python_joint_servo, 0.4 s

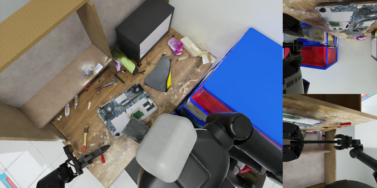R joints 71 -13 1 -121 112 -23 -50, 96 -62 124, 73 68 0, -1 0 100, 6. L joints -23 60 -48 -79 76 62 -79, 263 191 127, -13 -99 0, 0 0 100, 43. Camera 152 40 1092, 22 -19 -96, -66 -75 0
right.servo_j([1.235, -0.234, 0.010, -2.105, 1.948, -0.396, -0.878])
right.gripper.move(0.006)
left.servo_j([-0.408, 1.053, -0.839, -1.383, 1.331, 1.076, -1.378])
left.gripper.move(0.043)

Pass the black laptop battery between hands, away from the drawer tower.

right.servo_j([1.237, -0.233, 0.010, -2.108, 1.945, -0.396, -0.875])
right.gripper.move(0.000)
left.servo_j([-0.384, 1.038, -0.820, -1.429, 1.401, 1.081, -1.277])
left.gripper.move(0.042)
